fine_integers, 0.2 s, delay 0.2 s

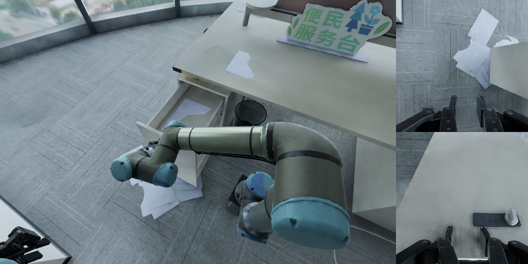R 427 -232 640, 7 -71 -71, 99 10 -1, 40. L 427 243 854, 3 -25 -97, 10 -96 26, 29. Camera 114 -1 1365, 30 -43 -85, -83 -56 0
42674,-23201,64017,16522,18403,-6954,4008,42710,24349,85418,28786,1522,213,2932

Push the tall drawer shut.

43024,-26099,64104,16510,18395,-6964,4010,42710,24353,85434,28790,1526,231,2949
